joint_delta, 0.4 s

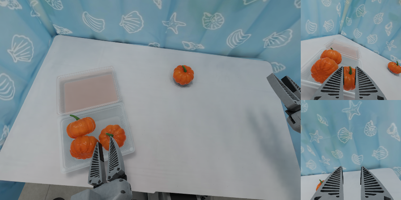R joints -129 -4 18 -155 33 -18 -1, 424 -302 203, 98 -1 -18, -6 -97 -25, 54. L joints 143 43 9 -151 -35 -14 43, 320 231 99, 91 8 -41, 22 -92 31, 34. Camera 236 147 560, 41 -13 -90, -14 -99 7

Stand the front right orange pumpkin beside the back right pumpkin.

R500500500500500500500499 L398448524524510597510499
